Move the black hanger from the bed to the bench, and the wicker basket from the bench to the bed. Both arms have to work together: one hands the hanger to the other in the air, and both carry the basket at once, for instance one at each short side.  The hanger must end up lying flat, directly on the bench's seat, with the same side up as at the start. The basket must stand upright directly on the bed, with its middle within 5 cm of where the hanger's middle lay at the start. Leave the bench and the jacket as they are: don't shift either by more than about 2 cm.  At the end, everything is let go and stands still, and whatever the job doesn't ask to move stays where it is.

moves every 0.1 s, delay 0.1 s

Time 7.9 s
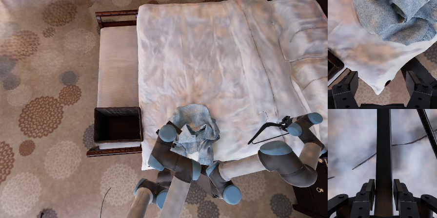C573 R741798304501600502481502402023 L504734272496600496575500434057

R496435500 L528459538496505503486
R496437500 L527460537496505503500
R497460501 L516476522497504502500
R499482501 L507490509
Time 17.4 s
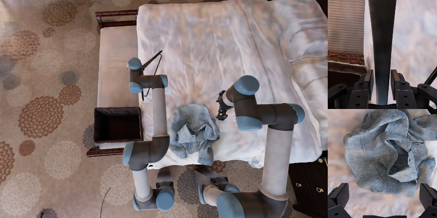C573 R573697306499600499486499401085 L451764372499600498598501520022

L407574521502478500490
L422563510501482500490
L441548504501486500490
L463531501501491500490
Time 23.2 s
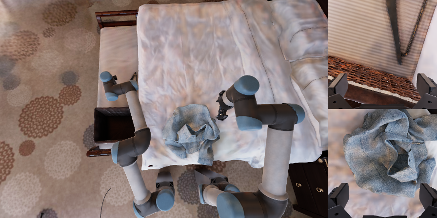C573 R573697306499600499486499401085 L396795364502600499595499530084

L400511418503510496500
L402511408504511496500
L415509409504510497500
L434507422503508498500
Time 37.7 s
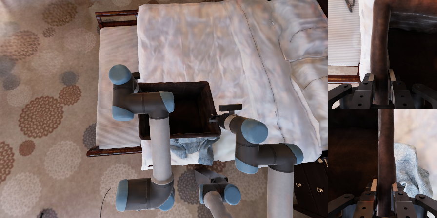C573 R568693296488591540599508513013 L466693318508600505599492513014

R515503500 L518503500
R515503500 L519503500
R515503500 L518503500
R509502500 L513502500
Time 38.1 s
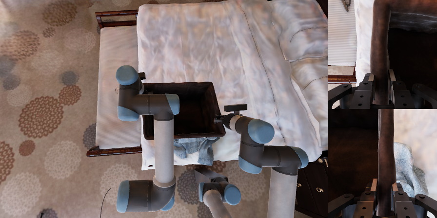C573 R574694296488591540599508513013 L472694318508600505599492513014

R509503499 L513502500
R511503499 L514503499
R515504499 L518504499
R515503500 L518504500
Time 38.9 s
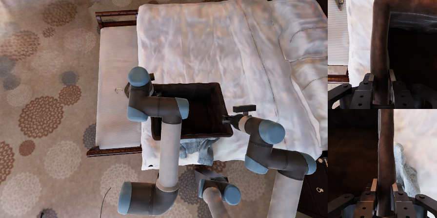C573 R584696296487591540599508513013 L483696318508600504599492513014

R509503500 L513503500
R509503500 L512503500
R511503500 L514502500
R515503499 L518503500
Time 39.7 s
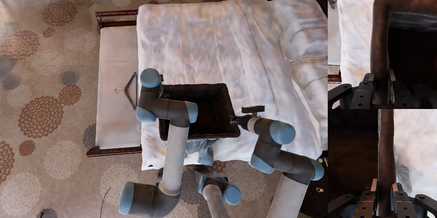C573 R595698296488591540599508513013 L493699318508600504599492513014

R514504499 L518503500
R509503500 L513502500
R509503500 L512502500
R511503500 L514503500
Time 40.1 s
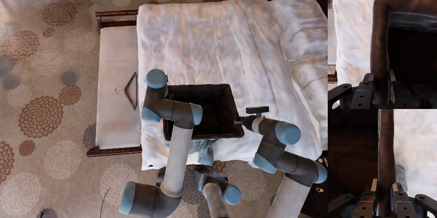C573 R599699295488591540599508513013 L498699318508600504599492513014

R515504500 L518504500
R515504500 L518504500
R515504499 L518504499
R515504499 L518503499
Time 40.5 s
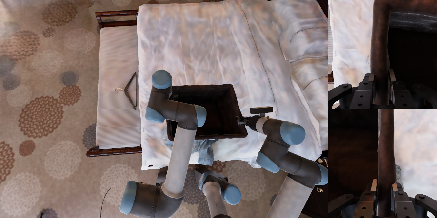C573 R605700295488591540599508513013 L504701318508600504599492513014

R515504499 L518503499
R515504500 L518503500
R509503500 L513503500
R509503500 L512503500
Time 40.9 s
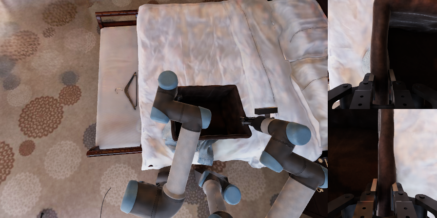C573 R610701295488591540599508513013 L509702317508600504599492513014

R510503500 L514503500
R515504500 L518504500
R515504500 L518504500
R515505500 L518504499
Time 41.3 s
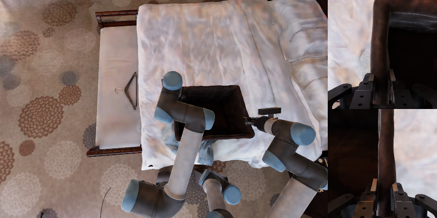C573 R615702295488591541599508513013 L514703317508600505599492513014

R515505500 L518504499
R515505500 L518504499
R515504500 L518504500
R509503501 L513502500
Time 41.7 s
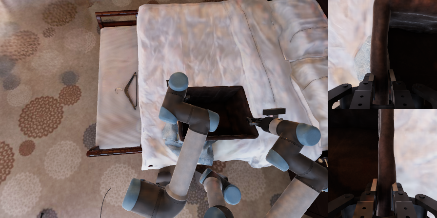C573 R620703295488591541599508513013 L519704317508600504599492513014

R509504501 L513503500
R511504501 L514504500
R515505500 L519504500
R515504500 L518504500
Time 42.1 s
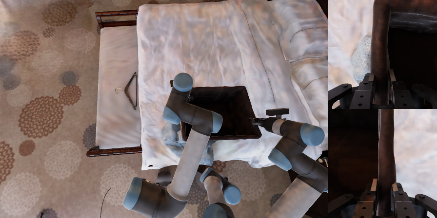C573 R626704295488591540599508513013 L524705317508600505599492513014

R515504500 L518504500
R515505501 L519505500
R516504501 L519505500
R516504501 L519505500
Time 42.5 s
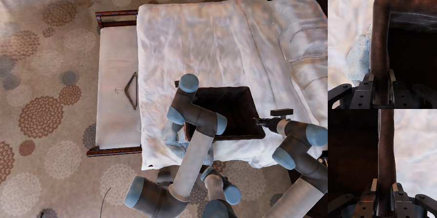C573 R631705294488591540599508513013 L529705317508600505599492513014

R510503500 L513504501
R509503500 L513504501
R511504500 L515505501
R515505500 L519506501
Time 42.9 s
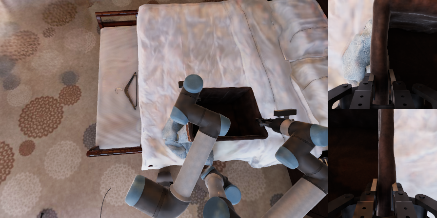C573 R636706294488591540599508513013 L534706316508600505599492513014

R516505501 L519506501
R515505501 L519506501
R515504500 L519506501
R515504500 L519507501
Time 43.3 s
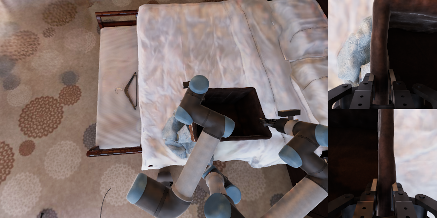C573 R641707294488591540599508513013 L539707316508600505599492513014

R516504500 L519507501
R510503501 L514505501
R510502500 L514505501
R512503501 L515505501
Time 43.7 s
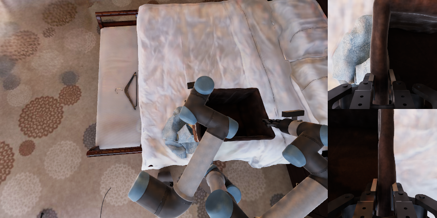C573 R646709294487591540599508513013 L544709316508600505599492513014

R516504500 L519506500
R516504501 L519506500
R515503500 L519506501
R516503501 L519506501
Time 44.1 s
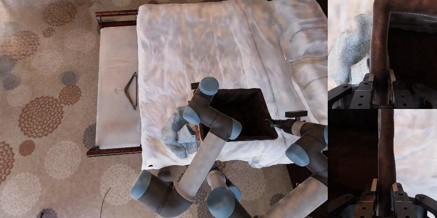C573 R652710294487591540599508513013 L551710316508600505599492513014

R516503501 L519506501
R516503501 L519505500
R510502500 L513504501
R510502500 L514504501
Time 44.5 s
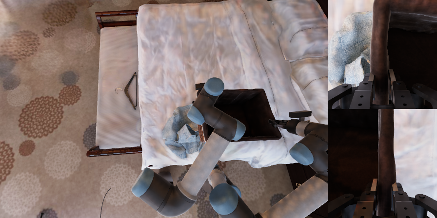C573 R657711294487591540599508513013 L556712316508600505599492513014

R512503501 L515505501
R516504501 L519505501
R516503501 L519505501
R516503500 L519505501
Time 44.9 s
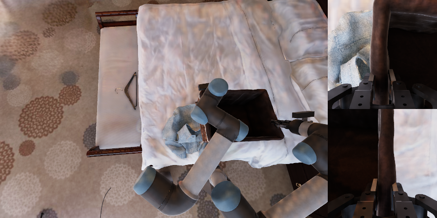C573 R662713294487591540599508513013 L561713316508600504599492513014

R516503500 L519505500
R516503501 L519505501
R516503501 L519505501
R510502501 L514504501
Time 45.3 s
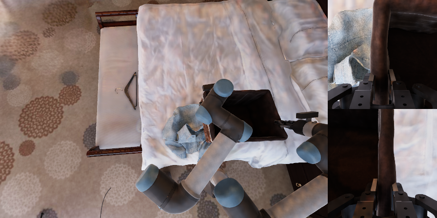C573 R668714294487591540599508513013 L567714316508600504599492513014

R510502501 L514504501
R512502501 L515504501
R516503501 L520505501
R516504500 L520505500
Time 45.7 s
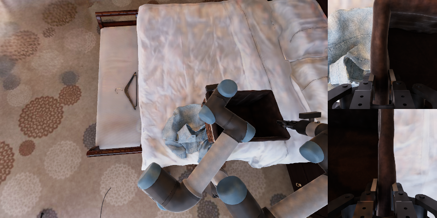C573 R672715293487591540599508513013 L571715316508600504599492513014

R516504501 L520505500
R516503501 L519505500
R516503501 L519505501
R516503500 L520505501
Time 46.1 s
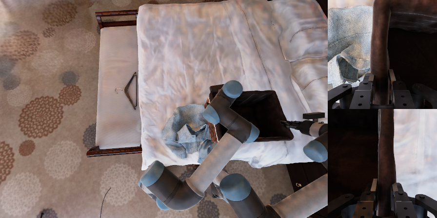C573 R678716293487591540599508513013 L577716316508600504599492513014

R511502500 L514504501
R511502501 L514504500
R512503501 L515504500
R516504501 L519505500
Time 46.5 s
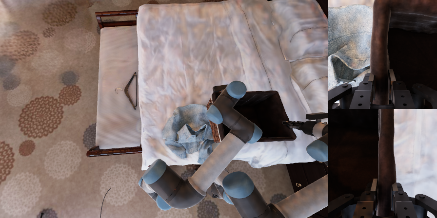C573 R682717293487591540599508513013 L581717315508600504599492513014

R516503500 L519505501
R516503501 L520505501
R516503500 L520505501
R516504501 L519505500
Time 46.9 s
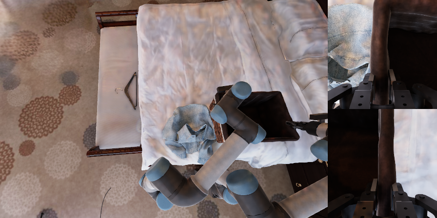C573 R689719293487591540599508513013 L587719315508600504599492513014

R516504500 L519505500
R511503501 L514504500
R511502501 L514504501
R512502501 L516505501
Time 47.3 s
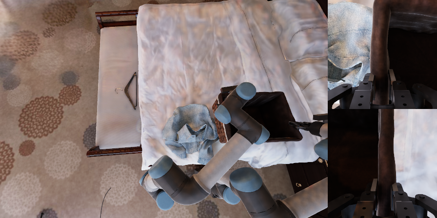C573 R693720293487591540599508513013 L592720315508600504599492513014

R516504500 L520506500
R516504500 L520506500
R516504501 L519505500
R516503501 L519505500
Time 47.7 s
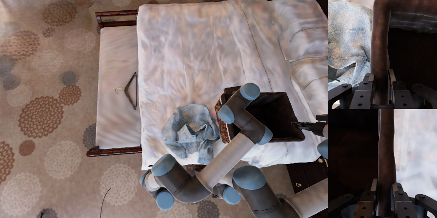C573 R699721293487591540599508513013 L598721315508600504599492513014

R516504501 L519505500
R516504500 L520506500
R511503500 L514504500
R511503500 L514505500
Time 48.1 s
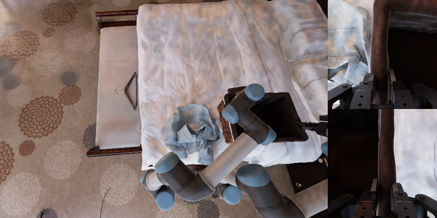C573 R704722293487591540599508513013 L603723315508600504599492513014

R512504501 L515506500
R515506500 L519508500
R515506500 L519508500
R515506500 L519508500
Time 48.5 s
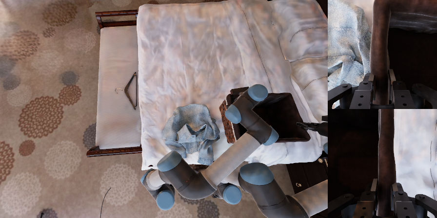C573 R709724292487591540599508513013 L608724315508600504599492513014

R516506501 L519508500
R515506501 L519508499
R516506500 L519508499
R510504500 L514506500
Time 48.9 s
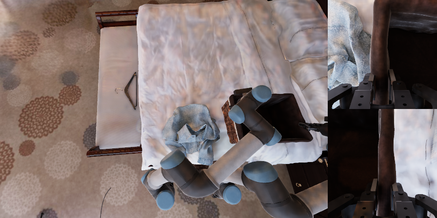C573 R714726292487591540599508513013 L613727315508600504599492513014

R510505500 L514506500
R511506501 L514508500
R514508500 L518510499
R514508500 L518510499
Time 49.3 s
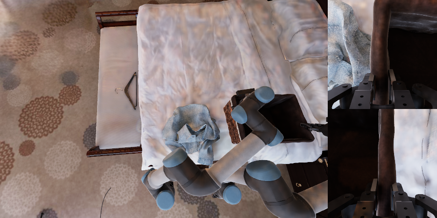C573 R719728292487591540599508513013 L617729315508600504599492513014

R514508500 L518510499
R515508501 L518510499
R515508501501500500490 L518510499
R515508500 L518510499
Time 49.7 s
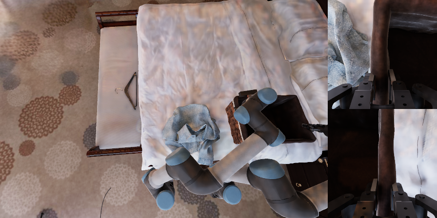C573 R723731292487591540599508513013 L622731315508600504599492513014

R510505500 L513508499
R509506500 L513508500
R511507500 L514509500
R514509500 L517511499501500499490
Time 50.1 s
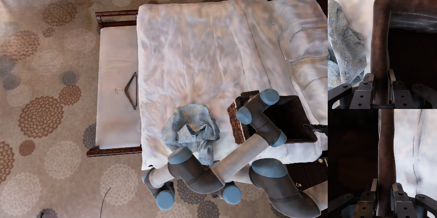C573 R728733292488591541599508513013 L626734314508600504599492513014

R514508500 L518511499
R514508500 L518511499
R514508500 L518510499
R514509500 L517510498
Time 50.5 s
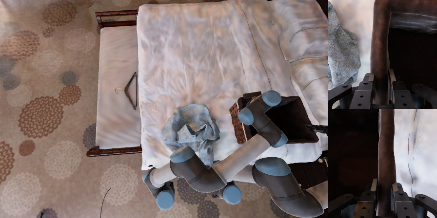C573 R733736291488590541599508513013 L632737314508600505599491513014

R514509500 L517510499
R510506500 L513508499
R510506500 L514508499
R511507500501500500490 L515508499
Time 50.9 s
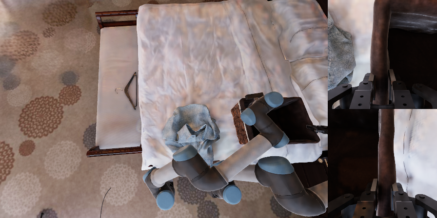C573 R737738291488590541599508513014 L636739314509599505599491513014

R514509500 L518511499
R514509500 L518511499
R514509500 L518511499
R514509500 L518511499
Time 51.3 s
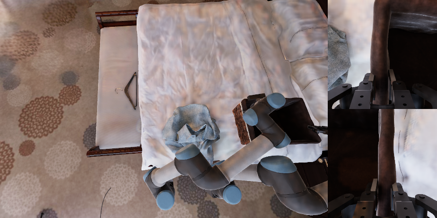C573 R742741291488590541599507513013 L641743314508600505599491513014

R514508500 L517511499
R514509500 L517511498
R510506500 L513508499
R510506500 L513508499
